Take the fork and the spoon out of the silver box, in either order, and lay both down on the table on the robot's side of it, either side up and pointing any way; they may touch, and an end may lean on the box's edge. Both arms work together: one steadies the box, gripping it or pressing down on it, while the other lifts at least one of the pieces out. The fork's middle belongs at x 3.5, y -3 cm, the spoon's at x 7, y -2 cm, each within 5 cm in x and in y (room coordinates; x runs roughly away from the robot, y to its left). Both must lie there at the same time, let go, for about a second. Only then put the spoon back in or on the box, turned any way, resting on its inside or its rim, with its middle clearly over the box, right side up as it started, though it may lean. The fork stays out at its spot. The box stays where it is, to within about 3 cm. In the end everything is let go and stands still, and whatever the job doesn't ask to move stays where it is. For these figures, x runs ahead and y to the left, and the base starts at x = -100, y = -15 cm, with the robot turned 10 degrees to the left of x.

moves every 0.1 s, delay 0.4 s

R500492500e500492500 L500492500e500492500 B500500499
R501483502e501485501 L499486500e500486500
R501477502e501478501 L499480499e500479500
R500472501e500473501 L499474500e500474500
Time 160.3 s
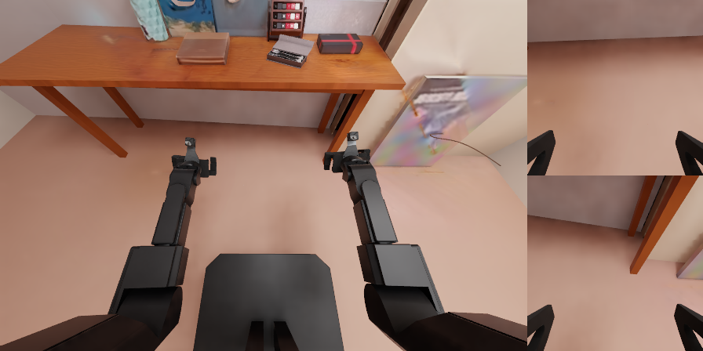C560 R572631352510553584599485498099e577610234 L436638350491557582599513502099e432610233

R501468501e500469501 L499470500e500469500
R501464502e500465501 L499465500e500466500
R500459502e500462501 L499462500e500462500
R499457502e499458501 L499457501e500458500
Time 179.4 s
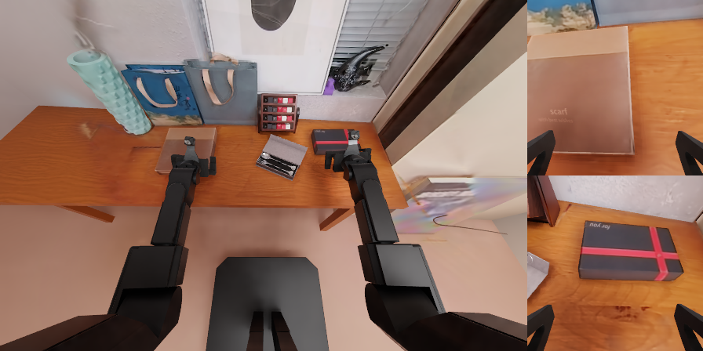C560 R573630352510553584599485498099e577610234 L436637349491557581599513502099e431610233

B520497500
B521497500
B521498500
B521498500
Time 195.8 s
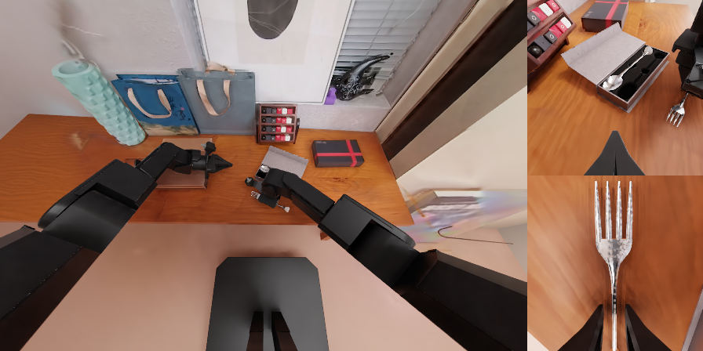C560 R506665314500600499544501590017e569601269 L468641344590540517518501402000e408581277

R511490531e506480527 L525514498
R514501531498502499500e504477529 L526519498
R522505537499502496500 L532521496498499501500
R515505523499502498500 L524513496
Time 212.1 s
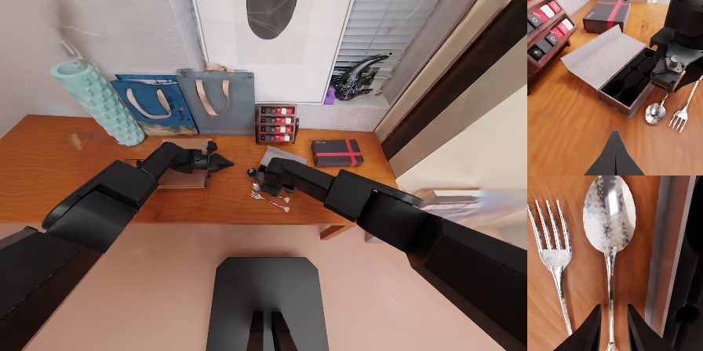C560 R508664325499600500543500590021e571588285 L469641345590540518520500402000e408582277

R500504497
R500504497
R500504497
R500504497
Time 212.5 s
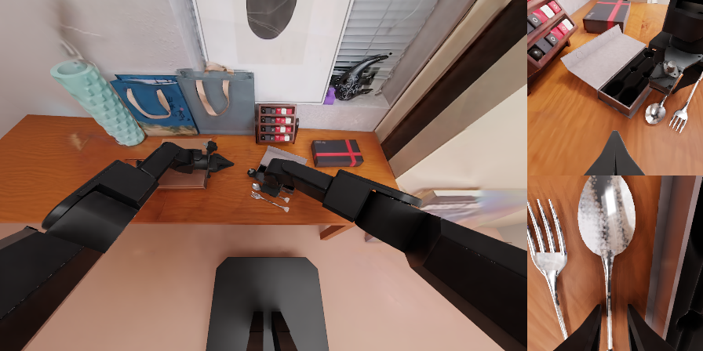C560 R508666325500600500543500590021e570588286 L469641345590540518520500402000e408582277

R500504497
R500504497
R500504497
R500504497
R500504497
R500504497
R500504497
R500504497
R500503498
R499502498
R499502498500500500479
R500502498500500500479
R501502498499500500491
R502502498
R502502498
R502502499
R503490500
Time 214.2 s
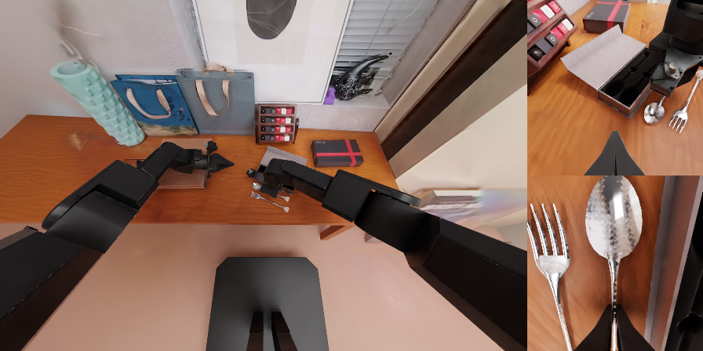C560 R507666325499600501542500591004e570588286 L469641345590540518520500402000e408582277

R503477501
R502463512
R505455525502500503496
R512468538503500502496
R512481542504500502496
R514495533e498478520
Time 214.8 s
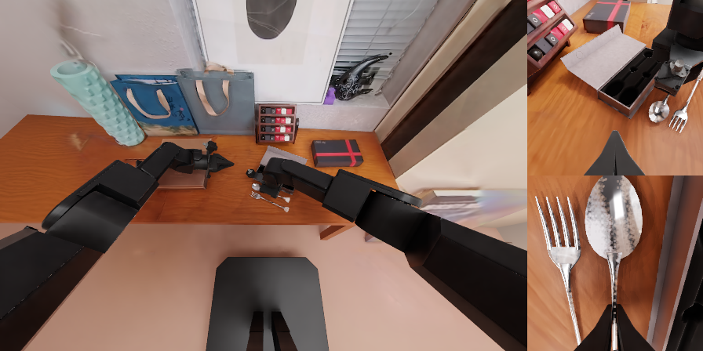C560 R507661323500600496542503591004e571587287 L469641345590540518520500402000e408582277

R513499525e497481516
R510496518
R506499514
R502502512
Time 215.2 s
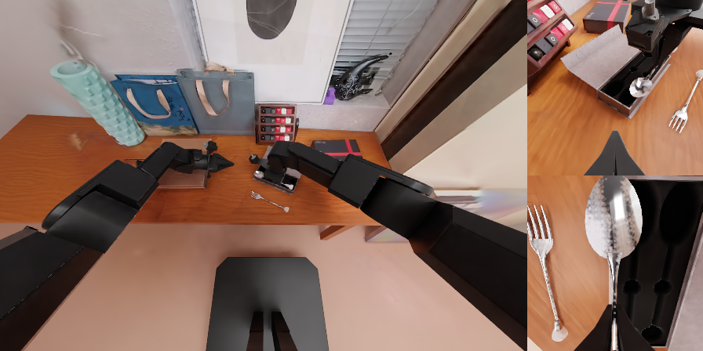C560 R511654334498600499541502591004e573582291 L469641345590540518520500402000e408582277

R502502513
R500499513
R499497510
R498498507
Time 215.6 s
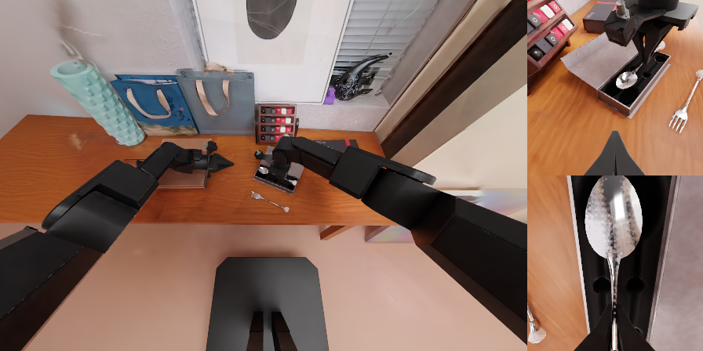C560 R516657339499600498542502591004e572578294 L469641345590540518520500402000e408582277

R497500506
R496501505
R496501504
R497498504
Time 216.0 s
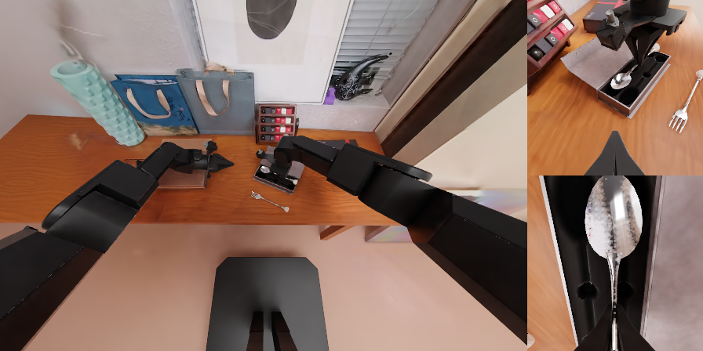C560 R516658341499600498543502590004e570577295 L469641345590540518520500402000e408582277

R498497504
R497496504
R497495504
R497495504
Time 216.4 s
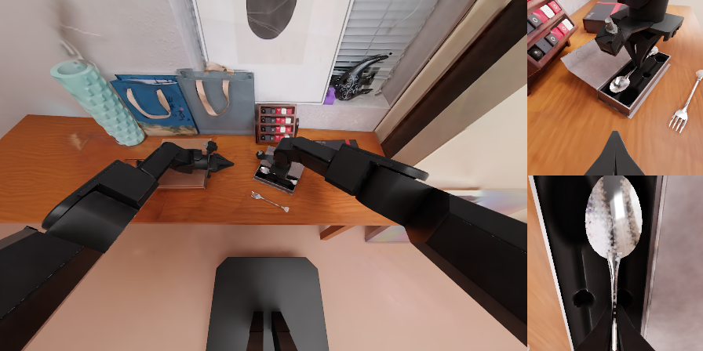C560 R516661342499600498543502590004e569577296 L469641345590540518520500402000e408582277

R497495504
R497495504
R496495503
R497497502
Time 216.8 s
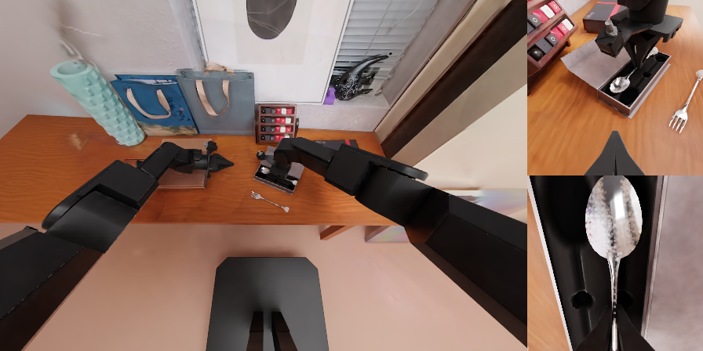C560 R516661341499600498543502590004e569577296 L469641345590540518520500402000e408582277

R498498500
hold
hold
hold
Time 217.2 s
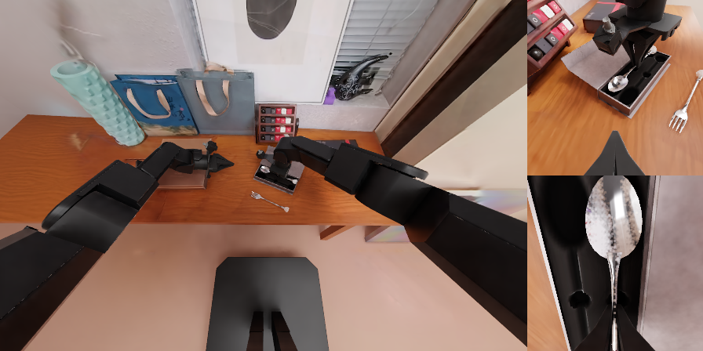C560 R516660342499600499543501590004e569577296 L469641345590540518520500402000e408582277

hold
hold
hold
hold
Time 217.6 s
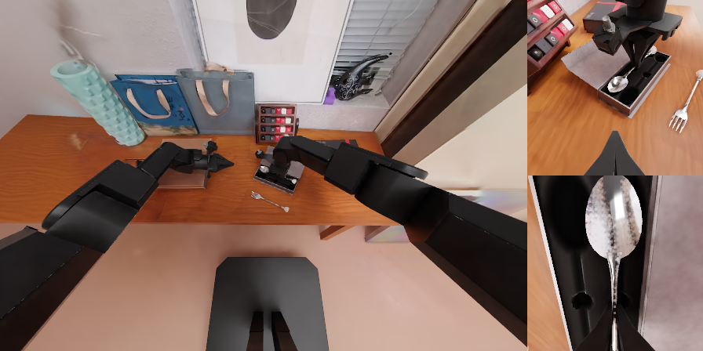C560 R515660342499600499542501591004e568577296 L469641345590540518520500402000e408582277

R501503500
R501505500
R503507499
R503509499
R502508498
R501505498
R500504498499500499514
R500503498499500499512
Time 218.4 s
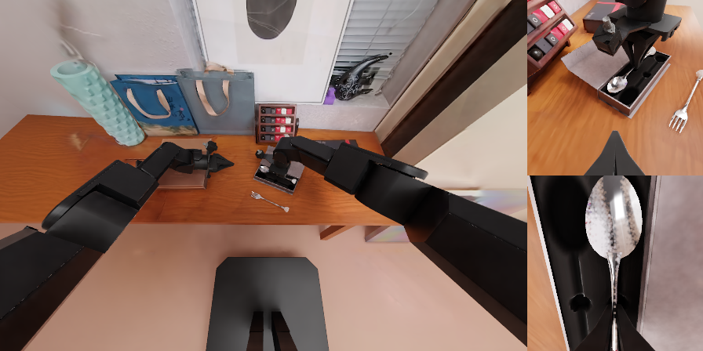C560 R516660343498600500542501591004e568577296 L469641345590540518520500402000e408582277

R500503498499500500510
R500502498
R501502499
hold
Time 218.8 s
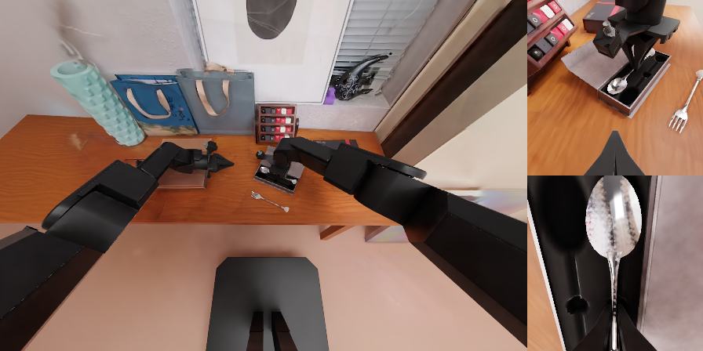C560 R516661343499600500542501591010e568577296 L469641345590540518520500402000e408582277

R500490501
R500479502
R494462500501500502535
R492450500502500502535
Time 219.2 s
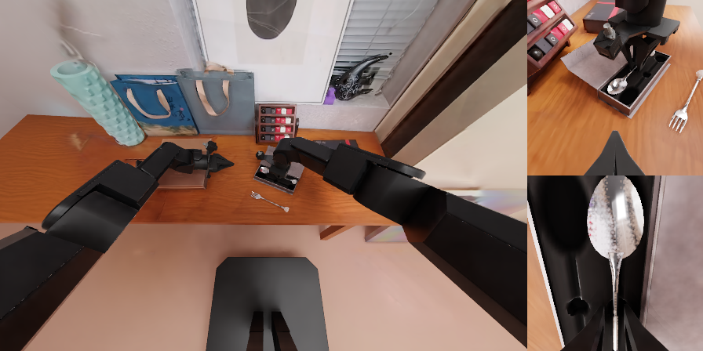C560 R516662343499600500542501591015e568577296 L469641345590540518520500402000e408582277

R493455500503499503521
R490464498503498503500
R493479497501499503500
R498489500
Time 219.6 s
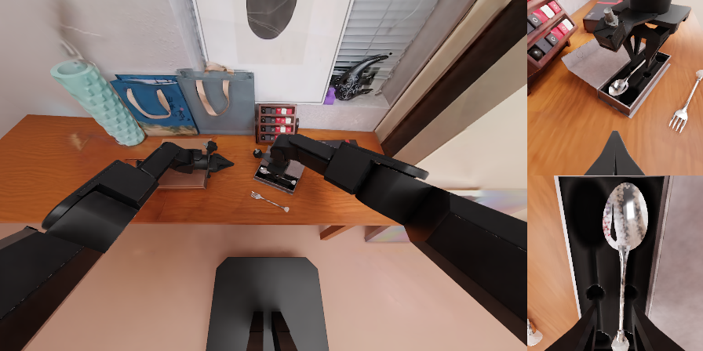C560 R514654341502600497542502591037e569577296 L469641345590540518520500402000e408582277

R504495502
R505496502
R504496502
R503497502
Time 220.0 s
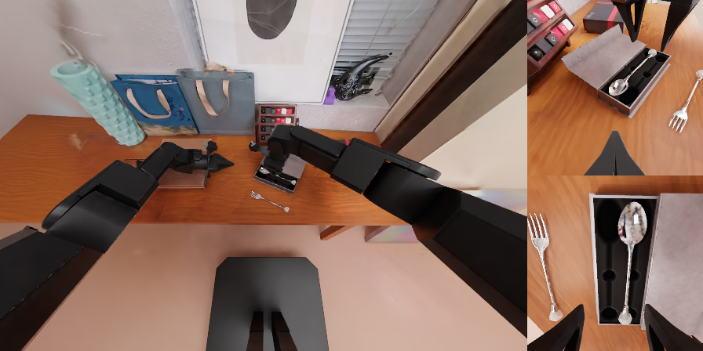C560 R511644339499600499541501591049e574576296 L469641345590540518520500402000e408582277

R501498501
R499498500
hold
Re501496503
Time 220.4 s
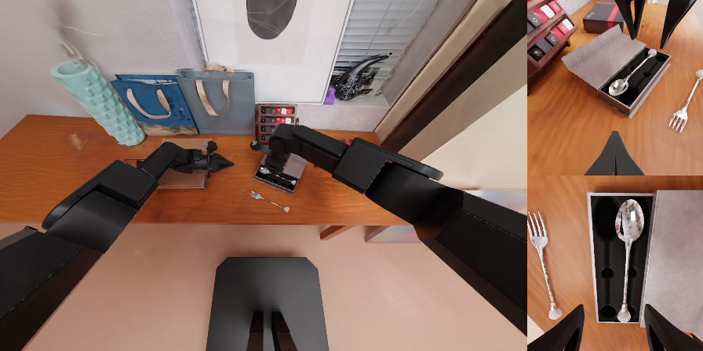C560 R512643340499600499541501591049e574576296 L469641345590540518520500402000e408582277

Re501495503
R502500502
hold
R499501499
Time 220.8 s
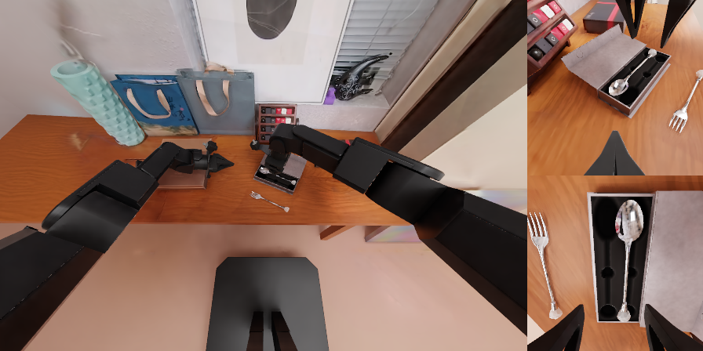C560 R511643340498600498542503591049e575575296 L469641345590540518520500402000e408582277

hold
hold
hold
hold
hold
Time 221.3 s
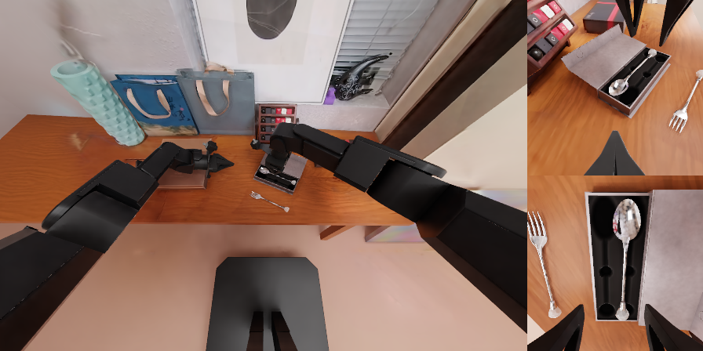C560 R512642340499600499542501591049e575575296 L469641345590540518520500402000e408582277

hold
hold
hold
hold
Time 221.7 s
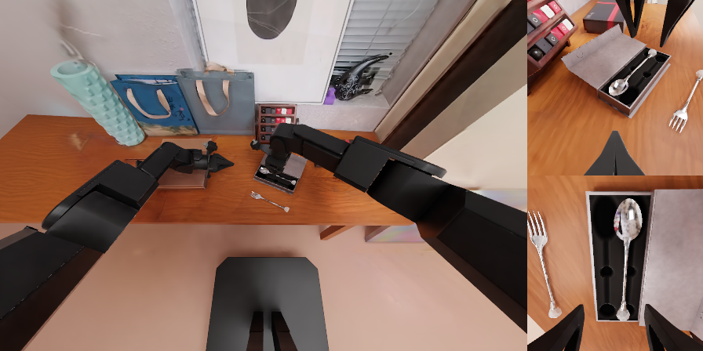C560 R512643340499600499541501591049e575575296 L469641345590540518520500402000e408582277

hold
hold
hold
hold
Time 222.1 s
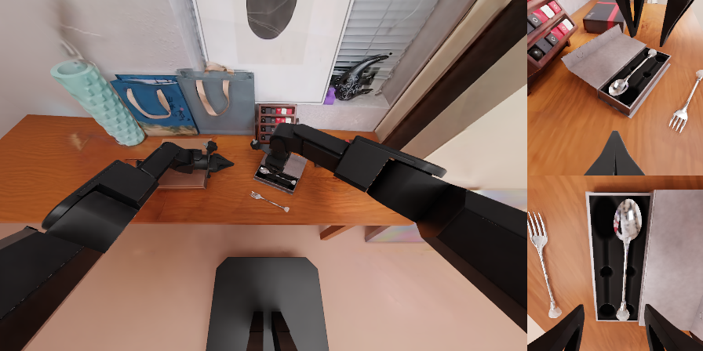C560 R512642340499600499542501591049e575574296 L469641345590540518520500402000e408582277

hold
hold
hold
hold
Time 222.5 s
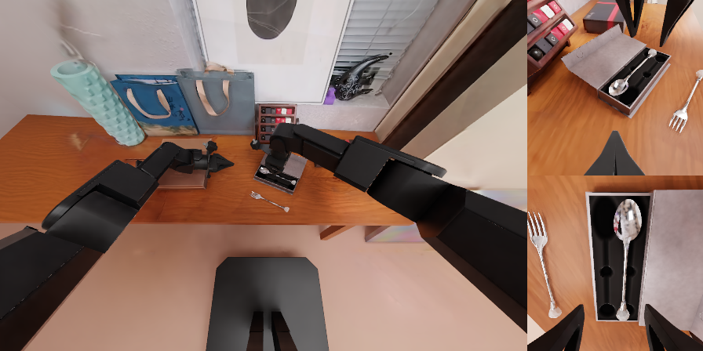C560 R512642340499600499542501591049e575574296 L469641345590540518520500402000e408582277

done
